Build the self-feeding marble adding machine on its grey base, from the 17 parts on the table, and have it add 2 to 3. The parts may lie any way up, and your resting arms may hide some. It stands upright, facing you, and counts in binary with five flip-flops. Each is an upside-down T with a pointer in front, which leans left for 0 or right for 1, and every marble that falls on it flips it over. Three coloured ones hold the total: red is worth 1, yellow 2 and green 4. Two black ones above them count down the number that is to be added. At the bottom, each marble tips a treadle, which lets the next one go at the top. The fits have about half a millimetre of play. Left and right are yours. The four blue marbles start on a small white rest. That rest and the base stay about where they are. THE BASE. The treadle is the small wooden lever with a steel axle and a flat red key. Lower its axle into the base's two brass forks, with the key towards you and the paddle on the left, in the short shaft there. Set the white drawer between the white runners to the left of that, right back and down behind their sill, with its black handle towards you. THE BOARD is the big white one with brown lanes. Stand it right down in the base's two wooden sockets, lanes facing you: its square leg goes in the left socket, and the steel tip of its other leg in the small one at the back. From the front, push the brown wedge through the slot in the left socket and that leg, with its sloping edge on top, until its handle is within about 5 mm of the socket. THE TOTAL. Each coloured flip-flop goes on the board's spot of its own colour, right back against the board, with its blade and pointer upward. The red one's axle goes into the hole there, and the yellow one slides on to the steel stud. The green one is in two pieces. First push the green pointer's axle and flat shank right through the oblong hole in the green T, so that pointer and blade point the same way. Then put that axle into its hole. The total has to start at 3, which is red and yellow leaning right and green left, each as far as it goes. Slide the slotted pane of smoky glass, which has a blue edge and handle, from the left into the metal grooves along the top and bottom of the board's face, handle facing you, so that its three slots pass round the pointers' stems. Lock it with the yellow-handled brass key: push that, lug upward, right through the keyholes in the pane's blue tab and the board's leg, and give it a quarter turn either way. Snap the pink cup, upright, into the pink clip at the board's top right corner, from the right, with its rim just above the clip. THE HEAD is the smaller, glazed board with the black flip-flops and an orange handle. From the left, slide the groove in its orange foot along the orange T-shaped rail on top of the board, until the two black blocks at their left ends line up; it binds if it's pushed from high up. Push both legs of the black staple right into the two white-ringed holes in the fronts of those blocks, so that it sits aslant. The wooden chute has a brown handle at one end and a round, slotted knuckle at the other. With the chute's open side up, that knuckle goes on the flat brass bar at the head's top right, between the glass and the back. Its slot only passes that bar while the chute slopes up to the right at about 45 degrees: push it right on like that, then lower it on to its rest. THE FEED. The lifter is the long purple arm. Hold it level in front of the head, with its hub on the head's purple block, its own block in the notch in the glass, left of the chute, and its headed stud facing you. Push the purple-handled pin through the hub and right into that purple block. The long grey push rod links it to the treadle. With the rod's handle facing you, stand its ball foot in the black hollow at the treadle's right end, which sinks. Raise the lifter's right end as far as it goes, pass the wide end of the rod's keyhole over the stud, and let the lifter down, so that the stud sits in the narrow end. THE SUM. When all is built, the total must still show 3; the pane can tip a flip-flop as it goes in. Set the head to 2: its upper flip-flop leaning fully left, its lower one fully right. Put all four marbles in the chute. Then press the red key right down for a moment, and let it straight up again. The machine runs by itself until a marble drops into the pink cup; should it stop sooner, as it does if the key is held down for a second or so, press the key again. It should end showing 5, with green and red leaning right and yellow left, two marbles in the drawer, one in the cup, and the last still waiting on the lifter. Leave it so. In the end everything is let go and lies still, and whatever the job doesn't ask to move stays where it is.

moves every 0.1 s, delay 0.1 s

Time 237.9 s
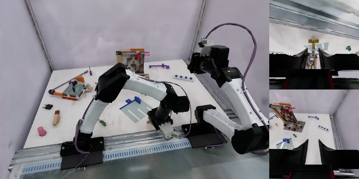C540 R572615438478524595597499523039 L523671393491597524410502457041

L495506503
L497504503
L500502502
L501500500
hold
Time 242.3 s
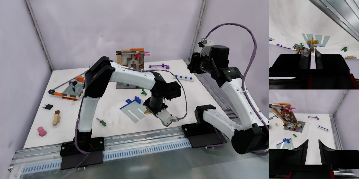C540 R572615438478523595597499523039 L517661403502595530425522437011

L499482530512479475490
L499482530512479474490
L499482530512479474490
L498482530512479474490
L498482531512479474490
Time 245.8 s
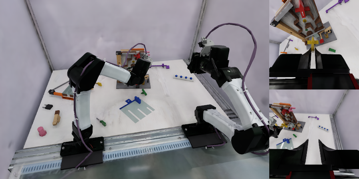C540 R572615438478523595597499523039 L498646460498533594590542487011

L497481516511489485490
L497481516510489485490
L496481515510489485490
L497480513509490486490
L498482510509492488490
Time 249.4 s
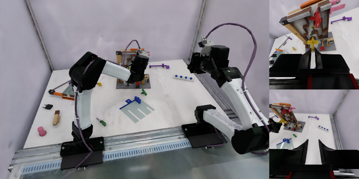C540 R572615438478523595597499523039 L496641467490524596596527503011

L503498508
L503499506
L503498506
L503498506
L503498506
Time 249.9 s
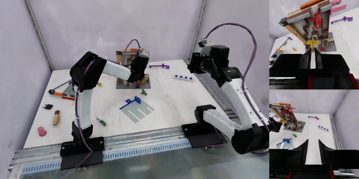C540 R572615438478523595597499523039 L496641467490524596596527503011

L501499504
hold
hold
L500499502
L500500505
L500500507
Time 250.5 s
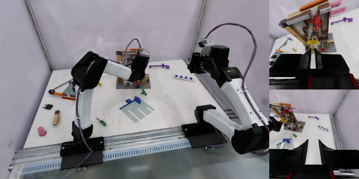C540 R572615438478523595597499523039 L497641469490524597596527504011

L500500508
L500500505
L501500503
hold
hold
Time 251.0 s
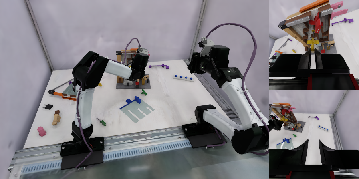C540 R572615438478523595597499523039 L497641471490524596596527504011

hold
L501499502
L501499504
L500500506
L499501506
L499501504
L500500502
hold
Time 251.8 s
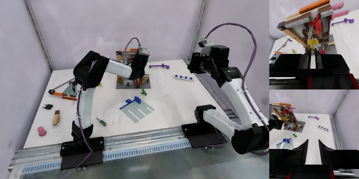C540 R572615438478523595597499523039 L496641473489524596596527504011

hold
hold
L501500501
L501500502
hold
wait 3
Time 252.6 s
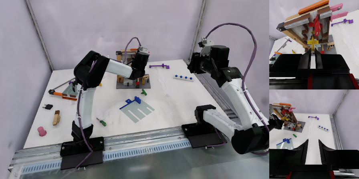C540 R572615438478523595597499523039 L497641474490524596596527503011

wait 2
L499500502
L500500505
L500500507
L500500507
L500501504
L500501502
hold
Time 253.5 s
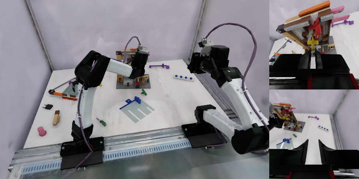C540 R572615438478523595597499523039 L497640476490524597596527504011

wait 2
L499502502
L499503504499500501490
L499503506499500502490
L499504506498500503490
L499504506498500503490
L499504505498500504490
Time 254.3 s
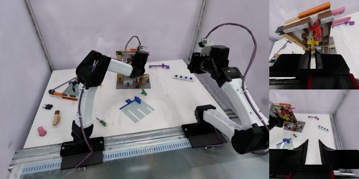C540 R572615438478523595597499523039 L497640478489524597596528504011

L499504505498501503490
L499504506499501503490
L499504506499500503490
L499503506499500504490
L499503506499500504490
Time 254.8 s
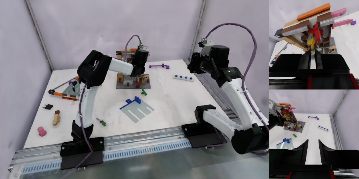C540 R572615438478523595597499523039 L497640481489524596595530504011

L499502505499500504490
L499502505499500504490
L499502505500500504490
L499502504
L500502503
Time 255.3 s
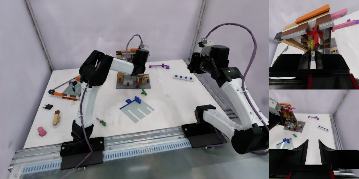C540 R572615438478523595597499523039 L497640483488523596594534503011

L500502502
hold
hold
hold
L500502501
hold
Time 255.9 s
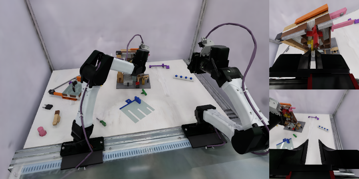C540 R572615438478523595597499523039 L497640483488523597593536503011

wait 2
L500502500499500503490
L501502500499500507490
L501502500499500506490
L501502500499500505490
L501502500
L501502500
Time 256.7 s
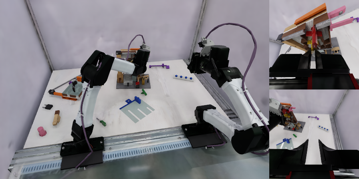C540 R572615438478523595597499523039 L497640484486523596592540503011

L501502500
L501502500
L501502500
L501502500
L501502500499500501529
L501502500499500501529
L501502499499500501526
L499499498
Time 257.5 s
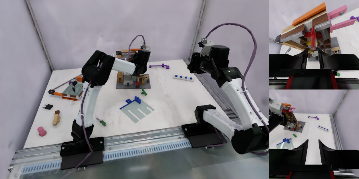C540 R572615438478523595597499523039 L497642484486524596591541503038

L499495497
L499495498
L499495498
L498488491501500498500
L497482484502500496500
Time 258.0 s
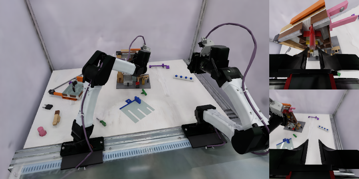C540 R572615438478523595597499523039 L497642484486524596591542503039

L498480479502500496500
L498479478502499496500
L501483480502499496500
L503491482
L503499484500499499500
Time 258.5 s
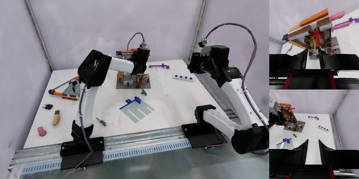C540 R572615438478523595597499523039 L497636480487523596592540503039

L503500486499499501500
L504499486
L505498487499499502500
L503497489
L501496492
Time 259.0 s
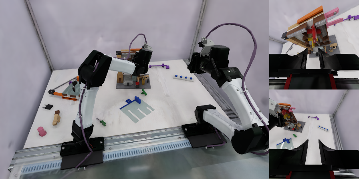C540 R572615438478523595597499523039 L499637477487525596591542502039

L499494494
L499494495
L500493496
L500493496502499498500
L500493496
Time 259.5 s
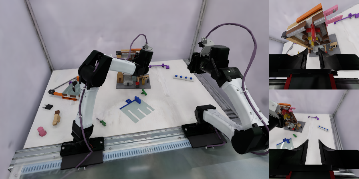C540 R572615438478523595597499523039 L499638476485525596590543502039

L500494497
L500495497
hold
L499503499
L500505500
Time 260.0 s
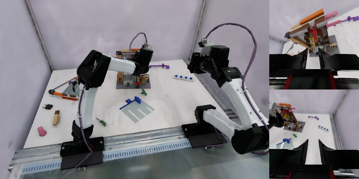C540 R572615438478523595597499523039 L499635475485524596591541504039

L500504500
hold
hold
hold
hold
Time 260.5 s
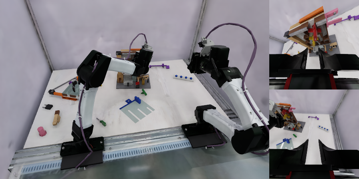C540 R572615438478523595597499523039 L498636475485524596591542504039

hold
hold
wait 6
R489493506499498502500 L487498494500498499500
R478486512497495503500 L474495488500495498500
R471480517497494504500 L465491483500493496500
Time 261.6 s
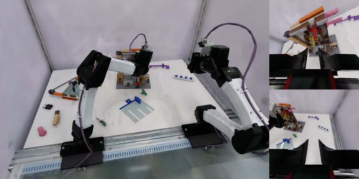C540 R570614438475524594597500525039 L497638473485525596591542503039

R465481519495494504500 L462480480502493494500
R463486518495496504500 L458477478503492493500
R460488515495495504500 L455482475503491494500
R473490511497498504500 L467490482501493496500
R474491510497499503500 L469494482500493497500
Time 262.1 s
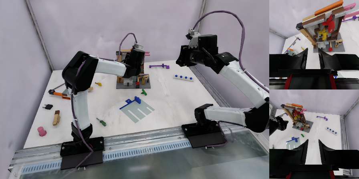C540 R556610444464532588593504537039 L486632465482523596593535509039

R470491508497498503500 L467496480500493497500
R459490506497495503500 L460498474499493498500
R470490505499497503500 L467496480500493498500
R470497505498499501500 L468492481501493497500
R468500504497499501500 L467495481500493497500
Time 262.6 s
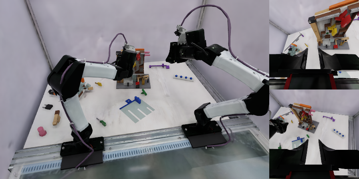C540 R543610446457537583590507543039 L475629457478522595594530515039

R459497502498497501500 L460501475498493498500
R469495503 L467499481499493498500
R469499502499499501500 L469498481499494497500
R468500500499499502500 L471501480498495497500
R459500499499498502500 L465505475497496498500
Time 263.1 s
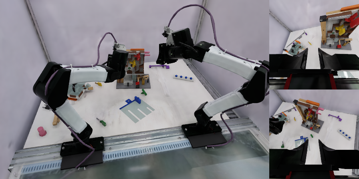C540 R529612446453542578587507548039 L465626450474522594595523521039

R468500500 L473504481497497498500
R469503499499500501500 L473502481497497498500
R468503498500500501500 L473504481497497498500
R459504495500498501500 L467508477495496498500
R468504497 L474507481496497498500
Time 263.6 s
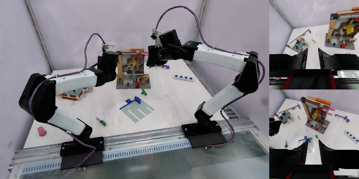C540 R515615444450545574585508553039 L454624442471522593595518526039

R470507495500500501500 L474505482496497498500
R470506494500500502500 L473508481495497498500
R461508491500499502500 L466510477494496498500
R469506494 L474508481495497499500
R471509493501500501500 L475508481495498498500
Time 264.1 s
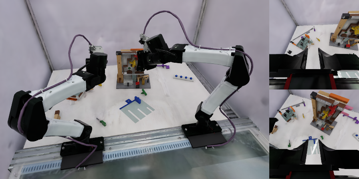C540 R502621441447548570581507557039 L442622434466522591594511532039

R471509490501501502500 L475511481494498498500
R464511487501500502500 L468513477493497498500
R471509490 L476510482494498498500
R473511490501500501500 L478509481494499499500
R474510488 L478510480493500499500
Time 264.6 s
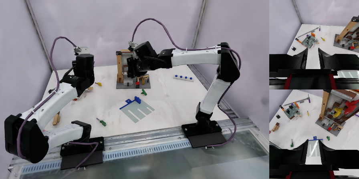C540 R491628436445550567579507561039 L430620426461521590592505539039

R467512483502500502500 L472511476492499499500
R473510486 L479511481492500500500
R475513485501500501500 L484505482494502500500
R476512485501501501500 L487500482495503499500
R471514480502500502500 L483496480496502498500
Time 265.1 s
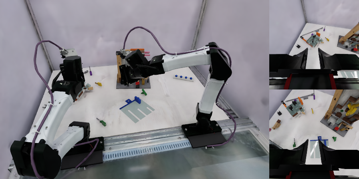C540 R481635430443550565577506563039 L420619418457522587590501544039

R476512483 L487493484497502499500
R479515482501500501500 L494491487498504499500
R479514482501501501500 L499494490498506499500
R475518477502500501500 L495495487498505499500
R480515481 L496494489499503500500
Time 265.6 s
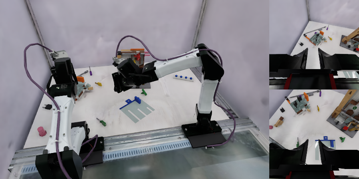C540 R472642422441550563575505566039 L412619411453524585588499548039

R482517480502500501500 L501494494499505500500
R483516480502501501500 L505495498499506500500
R479519475502501502500 L500495496499504500500
R484517479 L499494496
R485518478502500500500 L501493499499504501500
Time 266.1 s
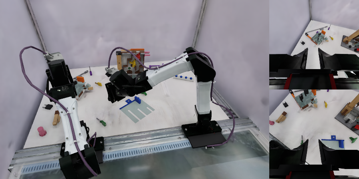C540 R464652410438551560571504570039 L409619407451525584586496551039

R486517478 L505494501499505501500
R483520473502500502500 L505493502499505501500
R487517477 L503493501499503502500
R490517478502500501500 L502493500499502502500
R492513483 L501493500
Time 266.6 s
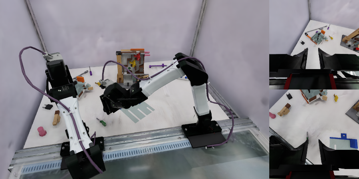C540 R459659402436551558568503573039 L410618407454525585588496548039

R492513483503502501500 L500497501
R493515481
R495512485 L499503501
R497508489502502500500 L500502501
R499505492 L500501500
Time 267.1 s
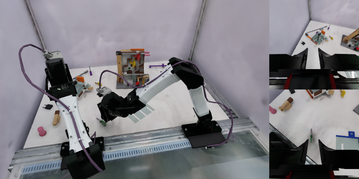C540 R456665395435551557567502574039 L410617407454525585588498548039

R500505493502501500500
R501506493
R502508493502500499500
R503510493502500498500
R504510494502501497500
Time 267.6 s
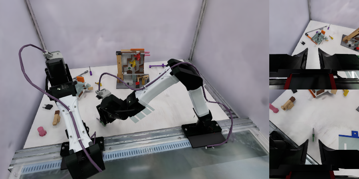C540 R455666392434550556566504575039 L410617407455526585588498547039

R505510496502501497500
R505508497502501497500
R505506498502502497500
R505506499502502498500
R505506499502502498500
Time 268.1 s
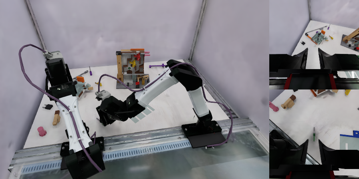C540 R455667391434550556566503575039 L410617407455526585588498547039

R505505499502501498500
R505504500502501498500
R504503501
R504503502
R503503502
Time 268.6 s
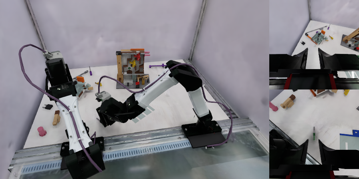C540 R456668391435549557567502575039 L410617407455526585588498547039

R503504501
R503504501
R503503501
R502503500
R502503500
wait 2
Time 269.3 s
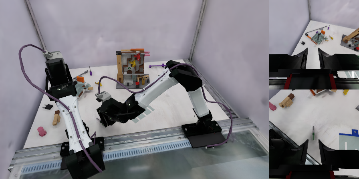C540 R456668391435550558567500574039 L410617407455525585588498547039

hold
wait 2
R497507501501500499500
R494514501502501498500
R493515501503501498500
R491511502
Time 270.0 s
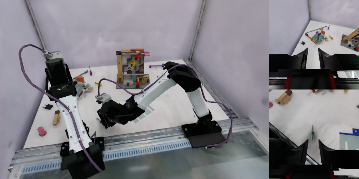C540 R457673391437552558567497574039 L410617407455525585588498547039

R488499503501501503500
R485492503501500506500
R484489503500500507500
R484491504501500507500
R485493504500500506500
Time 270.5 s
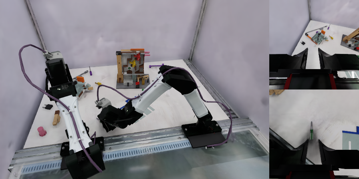C540 R457679391439553559567494574039 L410617407455526585588498547039

R486493504500500505500
R487494504500500505500
R486493504500500505500
R487493504500500505500
R488492504500500504500
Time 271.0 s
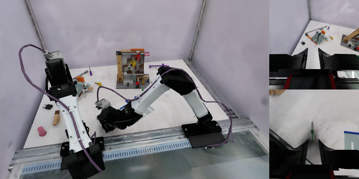C540 R456680391438552559567495574039 L410617407455525585588498547039

R490493504500500504500
R490492504500500503500
R490492504500500503500
R491493503500500503500
R493493501
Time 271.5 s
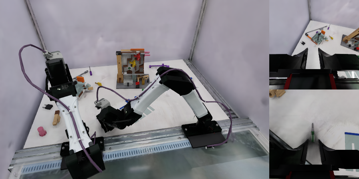C540 R455680392438552559567496574039 L410617407455525585588498547039

R495494499
R496496498
R497497498
R499498498
hold
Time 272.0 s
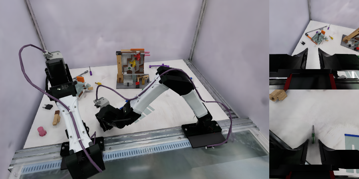C540 R454679393437550560568497574039 L410617407455525585588498547039

hold
R500499499500500500461
R500499499500500500461
R500499500500500500475
R500500500500500500490
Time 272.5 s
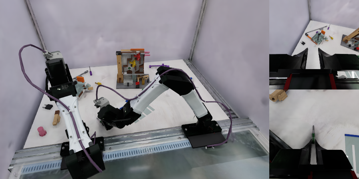C540 R454679393437550560568497574011 L410617407455525585588498547039

R500500500500500500490
R500500500500500500490
R500484501
R500470502500501502490
R501464501
R514461508500503502490
R526460514500505501490
R533465517501506500490
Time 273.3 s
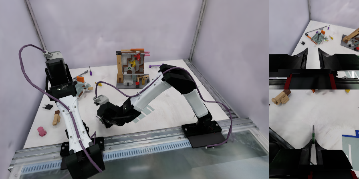C540 R454671393437549560568498574011 L410617407455525585588498547039

R543474523501508498490 L507507508500503497500
R547482525501509498490 L515514516499506494500
R552486527502510497490 L521520523498508491500
R541489521502508498490 L514515518498504492500
R539485521502508500490 L515515518498503492494
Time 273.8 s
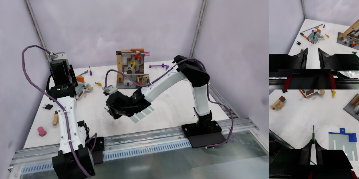C540 R466664399440550563571497570011 L416621411464529589592495538039

R540484521502508500490 L520514519499504492494
R547484524502509500490 L530516523499507491500
R538485521502509500490 L522513518498504493500
R539485521502509500490 L521513517498503493500
R541487521502509499490 L522513517499503493500
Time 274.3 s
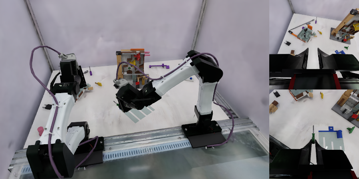C540 R477658406443549567575498566011 L426627419478535591595488527033

R551490524502509497490 L529515520499506492500
R542491521502508498490 L524513516499505493500
R542489520502507498490 L518509514499504493500
R543491519502507496490 L516505512500503494500
R550493521502506494490 L520505512500505494500
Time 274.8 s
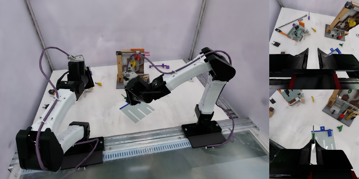C540 R490652413448547571580499560011 L436633424489539592596481520033

R554490523502507495490 L524508512499507493500
R554490522501506495490 L524510512498507493500
R551492519500505495490 L524509511499507493500
R549495518500505494490 L531511514499509492500
R549498516499504493490 L537514517498511491500
